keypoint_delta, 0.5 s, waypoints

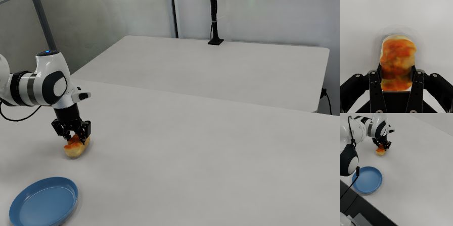R -419 704 922, -2 100 -2, 97 2 -24, 50. Camera 731, -7 55 83, 99 12 0

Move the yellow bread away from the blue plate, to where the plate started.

R499450495510502504501500507
